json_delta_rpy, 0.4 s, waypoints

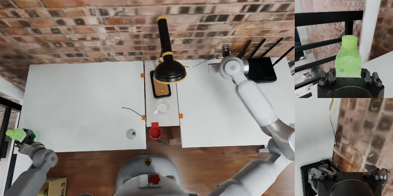R 669 -438 284, 62 -31 -72, 78 17 60, 101. L 318 719 120, 49 77 -41, 84 -54 0, 61. Camera 168 5 1148, 31 -1 -95, -4 -100 0

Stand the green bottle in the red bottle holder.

{"right": {"position": {"x": -0.2, "y": 0.1, "z": -0.1}}, "left": {"position": {"x": -0.1, "y": 0.5, "z": 29.1}, "grip": 0.21}}
